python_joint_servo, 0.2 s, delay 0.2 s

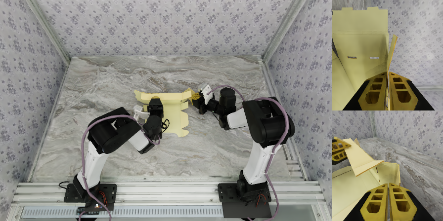R joints 10 111 39 51 -39 -14, 412 -125 77, 60 75 -29, 78 -63 1, 0. L joints -51 125 43 82 -50 -90, 390 49 103, 100 1 0, 0 0 100, 1. Camera -112 -3 855, 50 1 -86, 0 -100 -1
right.servo_j([0.175, 1.930, 0.673, 0.895, -0.680, -0.247])
right.gripper.move(0.000)
left.servo_j([-0.882, 2.184, 0.754, 1.435, -0.874, -1.564])
left.gripper.move(0.001)

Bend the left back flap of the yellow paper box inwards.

right.servo_j([0.118, 1.936, 0.676, 0.810, -0.796, -0.342])
left.gripper.move(0.000)
